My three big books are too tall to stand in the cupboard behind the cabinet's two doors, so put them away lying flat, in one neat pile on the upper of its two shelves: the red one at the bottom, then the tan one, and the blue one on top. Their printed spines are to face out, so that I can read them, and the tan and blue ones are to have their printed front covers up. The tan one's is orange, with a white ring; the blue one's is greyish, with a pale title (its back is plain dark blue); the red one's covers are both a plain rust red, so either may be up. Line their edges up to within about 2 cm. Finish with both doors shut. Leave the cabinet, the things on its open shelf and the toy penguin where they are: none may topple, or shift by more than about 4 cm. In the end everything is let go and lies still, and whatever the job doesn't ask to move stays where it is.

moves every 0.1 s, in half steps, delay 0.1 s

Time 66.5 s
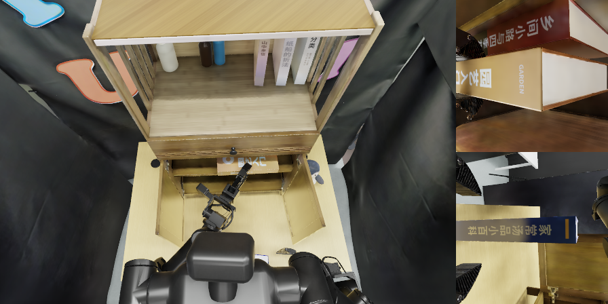C564 R543828267404525510511500599086e591751224 L514752354554502584502400502037e422768241

L510496500e487498521
L510494497e487498517
L510492493
L510494493
L508494492
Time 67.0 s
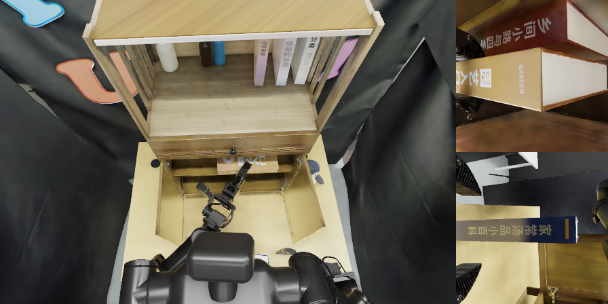C564 R543828267404525510511500599086e591751224 L514752356555503584501400502037e420768244

L510492493
L508494494
L504496498
hold
hold
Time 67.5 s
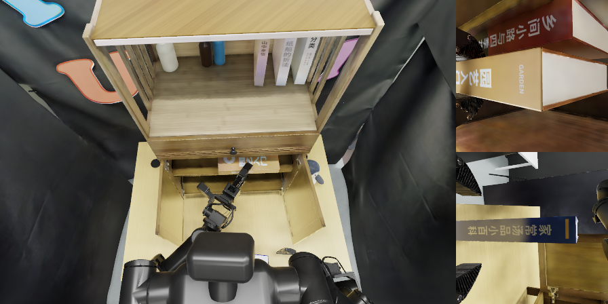C564 R543828267404525510511500599086e591751224 L515752355556502583501400502037e420768244

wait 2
L502506500
L504512502
L504518502
L502518500
L500512500498500500522e492498510
L500508498498500500522e492498510
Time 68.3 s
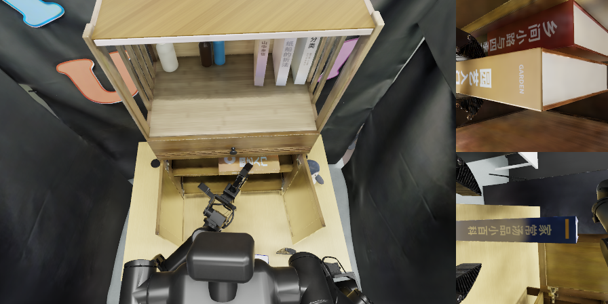C564 R543828267404525510511500599086e591751224 L515754355556501583500400501037e420768244

L500504500500500500519
L500508500498500500508
L500512500
L500512500
L500512500
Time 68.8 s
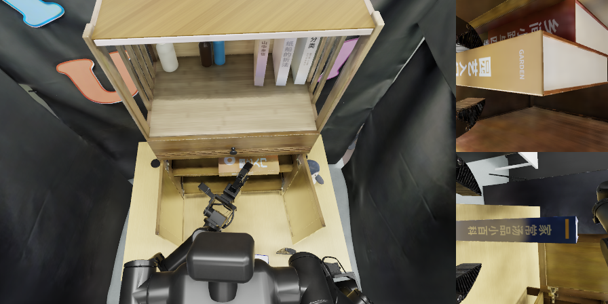C564 R543828267404525510511500599086e591751224 L515753355556500583499400501058e419768245

L500510500
L499508482
L500506464
L503508446
L501510440
